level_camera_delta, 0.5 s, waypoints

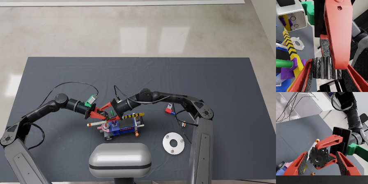R -150 901 318, -87 42 -27, -48 -60 64, 62. L -156 915 317, 95 8 -31, -15 -74 -66, 42. Camera 1208, 2 89 45, 100 -2 0

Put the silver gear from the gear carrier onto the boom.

R505497502500500499501 L500498501501500499458
